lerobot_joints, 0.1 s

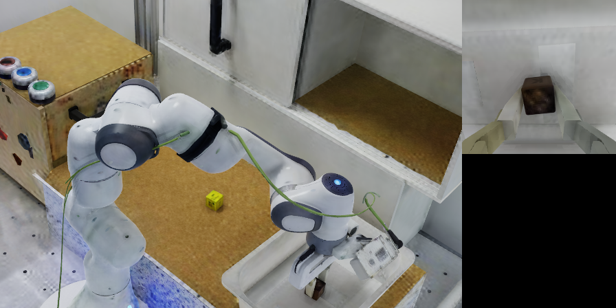R joints -3 -1 -49 -131 -3 130 -93, 311 -410 27, -1 -1 -100, 100 -2 -1, 38. Camera -619 -909 1284, 58 50 -64, 69 -72 6
{"j1.pos": -3.5, "j2.pos": -0.9, "j3.pos": -48.7, "j4.pos": -130.6, "j5.pos": -3.1, "j6.pos": 130.0, "j7.pos": -93.0, "grip.pos": 48}

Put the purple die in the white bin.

{"j1.pos": -3.2, "j2.pos": -1.1, "j3.pos": -48.8, "j4.pos": -131.2, "j5.pos": -2.1, "j6.pos": 130.6, "j7.pos": -93.8, "grip.pos": 0}
